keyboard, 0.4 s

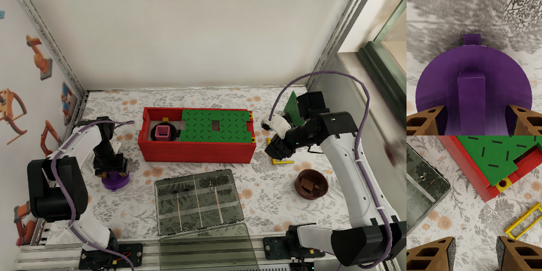R 223 643 379, -39 88 28, 60 1 80, 35. L -322 820 356, 0 99 -17, 99 2 11, 50. Camera 879, 1 84 54, 100 -1 0

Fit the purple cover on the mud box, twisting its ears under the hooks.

L> x1
